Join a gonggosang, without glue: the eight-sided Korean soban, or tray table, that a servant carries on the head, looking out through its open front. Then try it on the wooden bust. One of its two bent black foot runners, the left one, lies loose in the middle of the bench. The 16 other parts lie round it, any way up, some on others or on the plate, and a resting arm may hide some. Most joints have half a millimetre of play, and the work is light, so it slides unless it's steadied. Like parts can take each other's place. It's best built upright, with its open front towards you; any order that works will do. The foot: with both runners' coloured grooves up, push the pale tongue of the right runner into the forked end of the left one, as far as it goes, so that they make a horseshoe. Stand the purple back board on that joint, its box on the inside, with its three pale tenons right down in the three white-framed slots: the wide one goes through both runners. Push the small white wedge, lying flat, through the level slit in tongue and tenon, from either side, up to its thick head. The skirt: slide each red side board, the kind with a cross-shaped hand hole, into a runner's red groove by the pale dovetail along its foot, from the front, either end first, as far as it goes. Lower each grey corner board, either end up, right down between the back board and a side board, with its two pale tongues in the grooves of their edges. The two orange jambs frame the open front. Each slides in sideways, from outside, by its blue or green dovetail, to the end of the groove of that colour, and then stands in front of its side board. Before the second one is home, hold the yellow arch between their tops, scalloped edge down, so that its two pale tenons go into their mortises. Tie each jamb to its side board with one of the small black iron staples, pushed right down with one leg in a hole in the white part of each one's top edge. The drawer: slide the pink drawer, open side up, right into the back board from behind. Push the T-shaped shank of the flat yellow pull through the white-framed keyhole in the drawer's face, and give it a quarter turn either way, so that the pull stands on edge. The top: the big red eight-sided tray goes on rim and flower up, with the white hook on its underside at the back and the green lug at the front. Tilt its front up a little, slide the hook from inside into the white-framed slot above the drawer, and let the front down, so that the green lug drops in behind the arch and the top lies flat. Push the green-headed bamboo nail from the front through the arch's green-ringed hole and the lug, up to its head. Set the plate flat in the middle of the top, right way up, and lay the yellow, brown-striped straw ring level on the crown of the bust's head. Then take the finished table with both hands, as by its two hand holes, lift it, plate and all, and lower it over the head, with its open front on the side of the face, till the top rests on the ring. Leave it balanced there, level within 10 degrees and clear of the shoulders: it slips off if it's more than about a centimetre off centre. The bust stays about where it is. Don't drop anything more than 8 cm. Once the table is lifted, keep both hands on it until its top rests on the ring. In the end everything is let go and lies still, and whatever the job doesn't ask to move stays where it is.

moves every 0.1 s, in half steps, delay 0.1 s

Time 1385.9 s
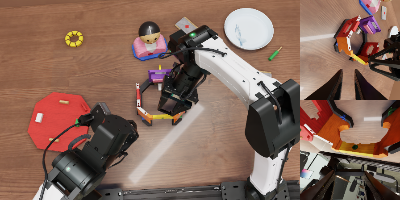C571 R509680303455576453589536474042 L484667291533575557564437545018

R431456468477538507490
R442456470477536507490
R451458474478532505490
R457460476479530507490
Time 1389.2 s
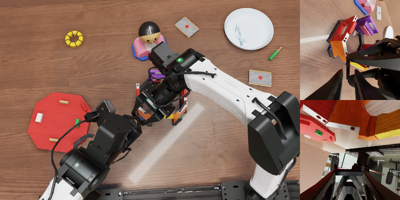C571 R489678297435563459569527433042 L487673296538569562562431538018

L504512508
L501510506
L500506500
hold
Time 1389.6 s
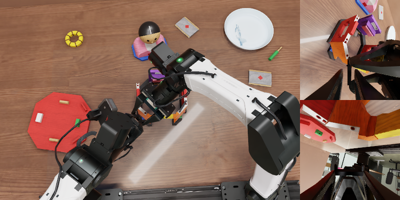C571 R489678297435563459569527433042 L487676297538570561562432539018

hold
hold
L503496500
L506494499
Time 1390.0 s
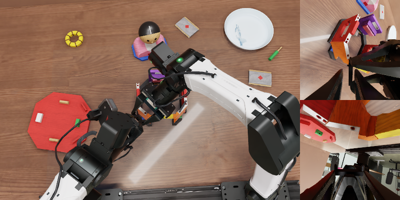C571 R489678297435563459569527433042 L487676297538570561563433539018

L503494500501502498481
L503494500501502498481
L501498498500502500494
L501498498500500500495
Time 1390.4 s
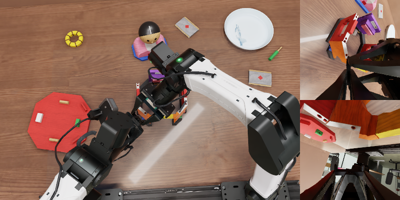C571 R489678297435564459569528433042 L488676297539569561562432538005

L498498499500500500495
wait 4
R500502500500500500528
R500502500500500500528
R500502500500500500523
hold
hold
